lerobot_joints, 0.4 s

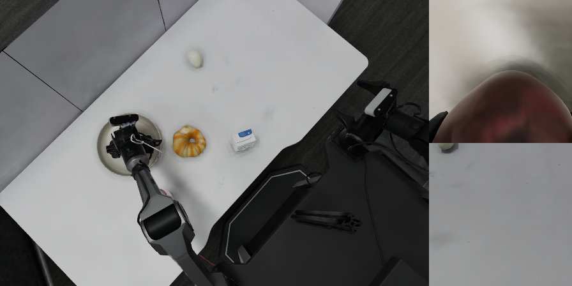R joints 3 -4 -27 -2 63 1, 101 -311 240, 87 0 -49, 1 -100 2, 100. L joints -19 132 -104 9 60 16, 471 191 41, 13 9 -99, -58 -80 -14, 71. Camera 161 141 1138, 12 -13 -98, -72 -69 0
{"right_j1.pos": 3.2, "right_j2.pos": -4.4, "right_j3.pos": -26.6, "right_j4.pos": -2.4, "right_j5.pos": 63.5, "right_j6.pos": 0.8, "right_grip.pos": 100, "left_j1.pos": -19.0, "left_j2.pos": 131.8, "left_j3.pos": -104.4, "left_j4.pos": 8.6, "left_j5.pos": 59.8, "left_j6.pos": 15.9, "left_grip.pos": 71}

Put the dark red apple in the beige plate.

{"right_j1.pos": 3.2, "right_j2.pos": -4.4, "right_j3.pos": -26.6, "right_j4.pos": -2.4, "right_j5.pos": 63.5, "right_j6.pos": 0.8, "right_grip.pos": 100, "left_j1.pos": -19.0, "left_j2.pos": 131.8, "left_j3.pos": -103.0, "left_j4.pos": 9.0, "left_j5.pos": 58.1, "left_j6.pos": 15.2, "left_grip.pos": 61}
